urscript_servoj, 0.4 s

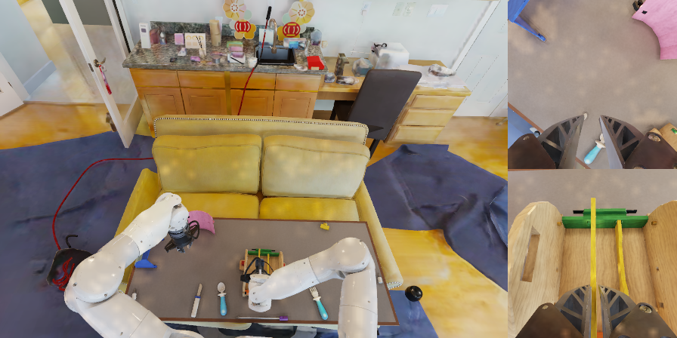R joints 4 -77 -31 -118 146 -27 -72, 364 20 296, 50 0 -86, -1 -100 0, 6. L joints -46 -37 61 -93 162 21 68, 417 325 409, -1 0 -100, 73 -68 -1, 17. Camera -59 54 1451, 67 1 -74, 5 -100 3
servoj([0.0738, -1.3362, -0.5424, -2.0572, 2.5533, -0.4667, -1.2600]) # right
rq_move(237) # right
servoj([-0.8020, -0.6491, 1.0568, -1.6228, 2.8238, 0.3607, 1.1875]) # left
rq_move(201) # left

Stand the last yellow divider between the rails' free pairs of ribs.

servoj([0.0737, -1.3675, -0.5812, -2.0376, 2.5672, -0.4918, -1.2230]) # right
rq_move(255) # right
rq_move(204) # left
